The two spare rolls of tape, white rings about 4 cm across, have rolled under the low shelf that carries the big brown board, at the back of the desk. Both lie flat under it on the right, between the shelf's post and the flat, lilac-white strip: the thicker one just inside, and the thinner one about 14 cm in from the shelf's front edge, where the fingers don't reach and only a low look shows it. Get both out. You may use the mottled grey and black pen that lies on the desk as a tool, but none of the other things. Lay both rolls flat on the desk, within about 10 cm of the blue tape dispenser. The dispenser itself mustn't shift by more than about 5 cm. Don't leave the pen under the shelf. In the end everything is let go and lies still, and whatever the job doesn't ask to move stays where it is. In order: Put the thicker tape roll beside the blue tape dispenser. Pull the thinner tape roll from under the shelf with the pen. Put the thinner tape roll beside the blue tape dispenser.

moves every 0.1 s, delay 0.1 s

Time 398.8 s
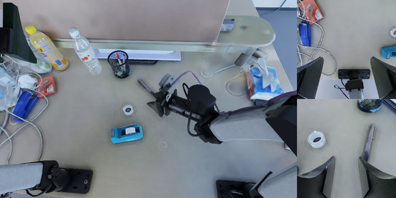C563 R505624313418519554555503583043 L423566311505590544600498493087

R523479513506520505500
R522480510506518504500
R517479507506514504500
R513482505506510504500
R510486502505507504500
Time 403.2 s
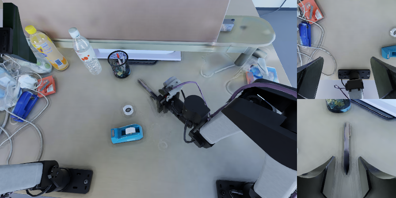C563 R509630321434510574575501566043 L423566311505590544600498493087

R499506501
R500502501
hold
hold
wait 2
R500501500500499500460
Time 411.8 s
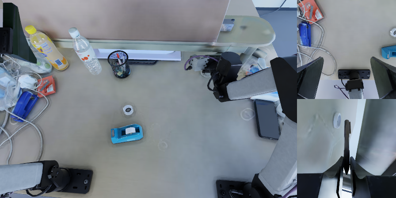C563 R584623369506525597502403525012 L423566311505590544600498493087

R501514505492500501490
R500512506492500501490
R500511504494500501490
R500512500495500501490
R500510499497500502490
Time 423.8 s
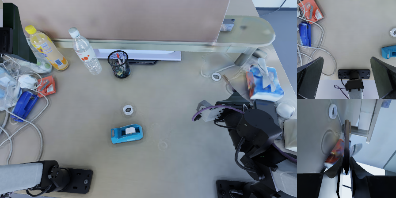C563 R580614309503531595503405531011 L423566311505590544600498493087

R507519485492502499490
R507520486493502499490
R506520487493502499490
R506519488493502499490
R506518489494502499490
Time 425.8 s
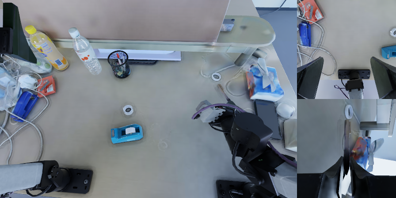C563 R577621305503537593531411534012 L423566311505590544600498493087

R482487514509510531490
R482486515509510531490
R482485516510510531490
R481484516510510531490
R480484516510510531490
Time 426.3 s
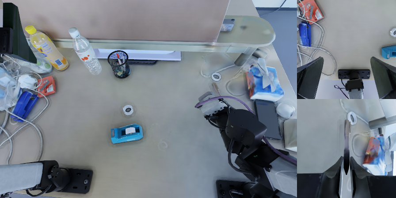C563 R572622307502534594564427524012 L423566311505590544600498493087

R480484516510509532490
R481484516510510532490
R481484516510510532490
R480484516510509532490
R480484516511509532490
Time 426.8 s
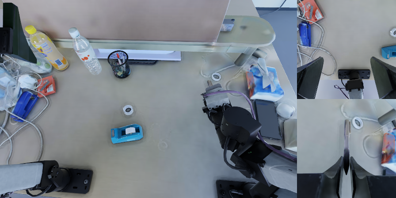C563 R566621309503529596587451512012 L423566311505590544600498493087

R480485516510509531490
R479485516510509531490
R480487516510509529490
R482491515510509528490
R486501514509507523490
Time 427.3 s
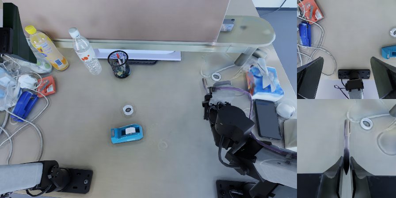C563 R561622311505525597598480500012 L423566311505590544600498493087

R488505513508505518490
R491503512508504514490
R493501510508502510490
R494500508508501508490
R496502506506501505490
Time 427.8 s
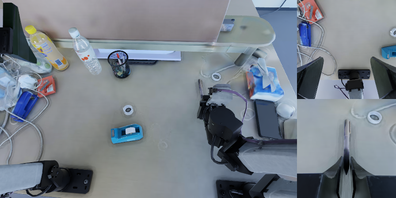C563 R558627313507523597600495494012 L423566311505590544600498493087

R498503504505501504490
R498500504505500504490
R498502503504500503490
R498504503503500502490
R499506503503500502490
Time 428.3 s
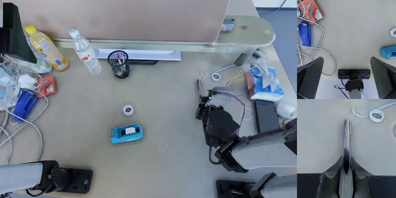C563 R558629314507520598600498493012 L423566311505590544600498493087

R499506502
R499505501501500501523
R500504500500500500523
R500504500500499500520
R500504500
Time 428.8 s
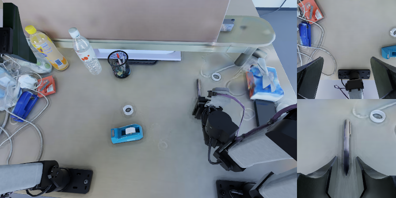C563 R558630315508518598600500492033 L423566311505590544600498493087

R500504500
hold
hold
R499498501
hold
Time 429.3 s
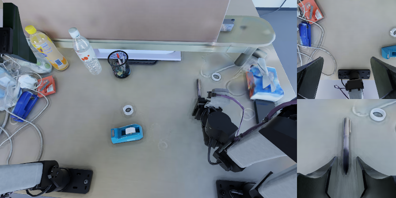C563 R558631314508518598600500492034 L423566311505590544600498493087

hold
hold
hold
R500484500
R500468500
R509466512496497499534
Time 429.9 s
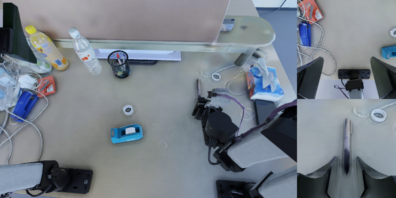C563 R557629314506517598600501493034 L423566311505590544600498493087

R518478523491493497534
R519502521486493494521
R515516521482489493500
R512515523482485494500
R515506530485484497500
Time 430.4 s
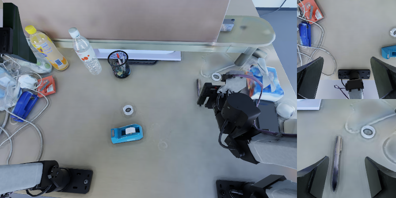C563 R565621322503524597600501496067 L423566311505590544600498493087

R517503533486484497500
R514508531484481497500
R513513529483481497500
R513515527483482498500
R510515522485483498500
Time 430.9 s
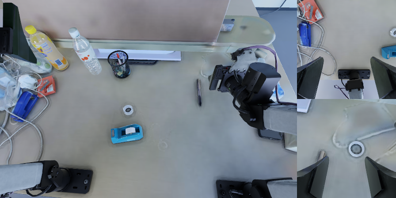C563 R576621337492537593600500509068 L423566311505590544600498493087

R507514518486485499500
R503510509490488499500
R500512506492491499500
R498513504494494499500
R499514506495496499500
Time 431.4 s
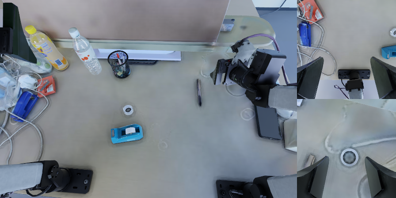C563 R580625344481546587598501521068 L423566311505590544600498493087

R501508505497497499500
R501503506
R501501507
R502502508
R502503510
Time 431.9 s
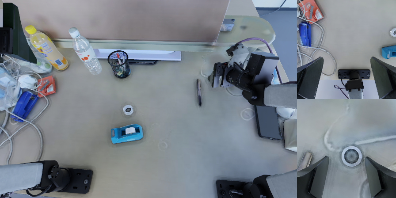C563 R579632343478551583597502524068 L423566311505590544600498493087

R501500511
R502496512503499500500
R501496509
R501496508
R502497507
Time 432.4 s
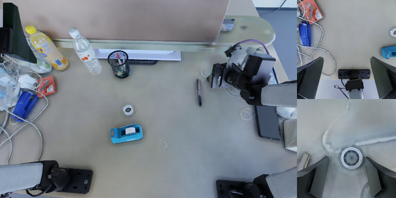C563 R579634345478551583597502524068 L423566311505590544600498493087

R502496507
R502496507
R502497505
R501497503
hold
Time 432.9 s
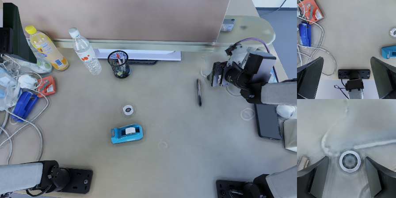C563 R579633346478549584597502524068 L423566311505590544600498493087

hold
R500502498
R500502498
R500502498
hold
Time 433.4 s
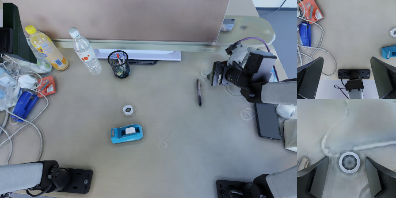C563 R579632347478549584597502525068 L423566311505590544600498493087

hold
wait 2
R500501500
R500502500
R500501500500500500460
R500502500500500500460
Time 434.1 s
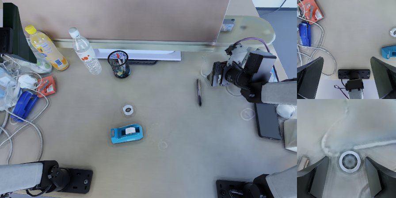C563 R579633346478550584597502525060 L423566311505590544600498493087

R500502500500500500460
R500501500500500500463
R500501500500500500463
R500501500500500500463
R500483496
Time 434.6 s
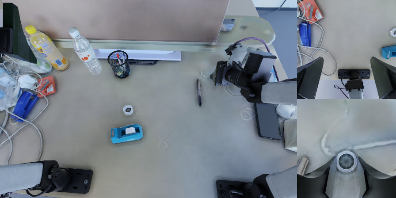C563 R579633346477550584597502525038 L423566311505590544600498493087

R500464493
R493453484500499500490
R486444478502498500490
R476456473503495500490
R469477467501494500490
R463498460498493500490
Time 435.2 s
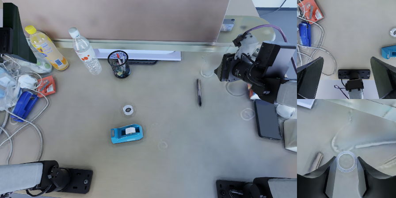C563 R576618342475547585596501527038 L423566311505590544600498493087

R474507466496495500490
R478502469498497500490
R477495470500497500490
R469494464501495500490
R475494471501497500490
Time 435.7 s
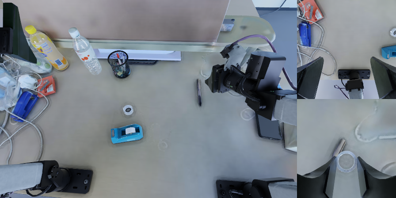C563 R564620330467550580593502538038 L423566311505590544600498493087

R478496472500498501490
R478499470500499501490
R473500463499497501490
R479498470
R481497472500499501490
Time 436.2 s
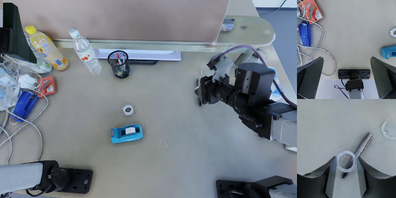C563 R551619319459550576588501547038 L423566311505590544600498493087

R480499471500500501490
R474502464499498501490
R482500472
R484499473500500501490
R482500472500500501490
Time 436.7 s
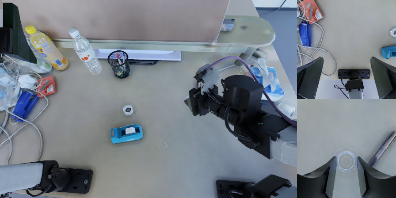C563 R541619309452550572584501554038 L423566311505590544600498493087

R475502465500498501490
R483501473
R486500474500501501490
R484500473500501501490
R478500467500499501490
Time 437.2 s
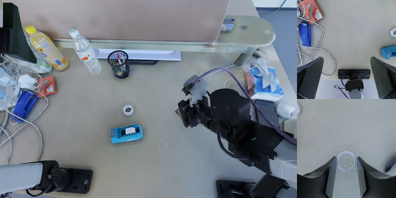C563 R530619299447550568579501561038 L423566311505590544600498493087

R486501475
R488501477500502501490
R486501475500502501490
R478501468500499501490
R486501476
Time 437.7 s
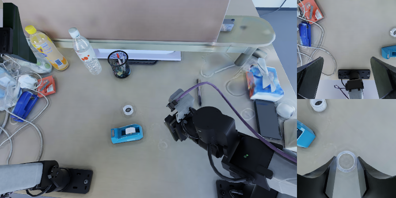C563 R519619287441550563573500568038 L423566311505590544600498493087

R487502479500502501490
R484502479500502500490
R476502472500500501490
R481497481
R478492484501502504490
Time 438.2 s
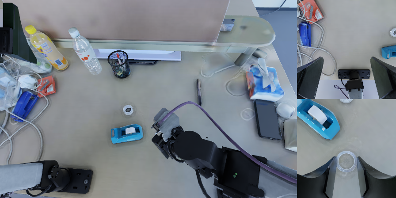C563 R510623275437553557567499574038 L423566311505590544600498493087

R474490484501501505490
R469492478501499505490
R473500485501501505490
R478505495502503506490
R482504503502504507490
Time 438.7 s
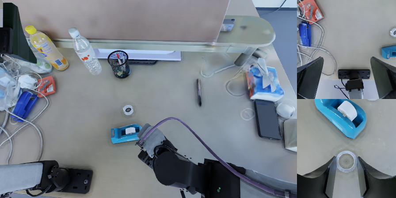C563 R501626266435555552562498578038 L423566311505590544600498493087

R484500505503504508490
R485496505503504509490
R488496505503504509490
R490497505502504508490
R493497504502504507490
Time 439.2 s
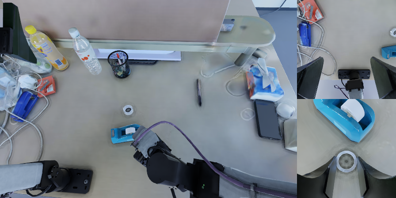C563 R497631267435555553562498578038 L423566311505590544600498493087

R496498503502504506490
R497500503502504506490
R499502503502504505490
R501502502501504504490
R502500501501504504490
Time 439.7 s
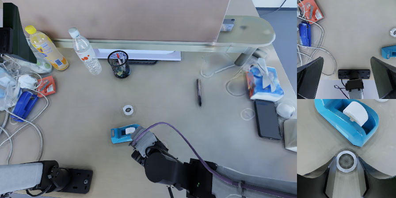C563 R495633268434552554562499578038 L423566311505590544600498493087

R504500501501504503490
R504500501501504503490
R504500501501504503490
R505499501501504503490
R504499500501503502490
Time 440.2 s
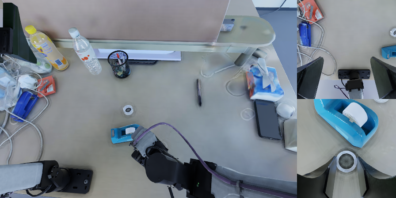C563 R495633268433551554563500578038 L423566311505590544600498493087

R503499500
hold
hold
hold
hold
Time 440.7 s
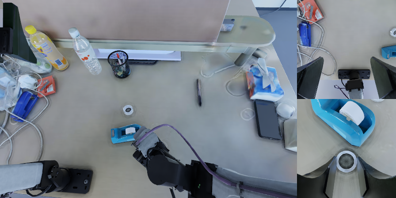C563 R496633268434549557565500576038 L423566311505590544600498493087

R501500500500500500519
R501500499500500500519
R500500499500500500518
R499498500
R498497500
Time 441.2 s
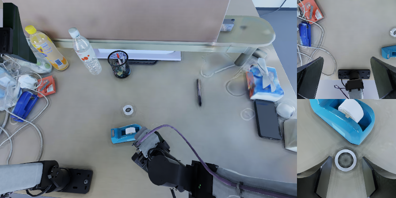C563 R497634268434550557565500576055 L423566311505590544600498493087

R498497500
R498497500
R498485500
R498473500
R499462499
R500457498
R510458490
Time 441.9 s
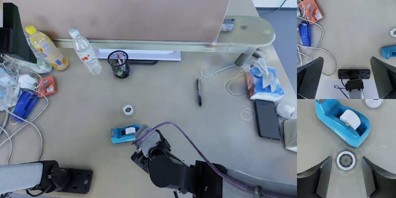C563 R496625268433547557565502576055 L423566311505590544600498493087

R521461484499500496500
R528461479498500494500
R531460479498501494500
R524476487499501493500
R518494494499502493500
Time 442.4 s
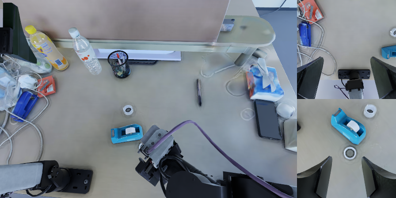C563 R501605261430544556563504577055 L423566311505590544600498493087

R512508500499502492500
R507508500499502493500
R503504500499501496500
R501502500500501497500
hold
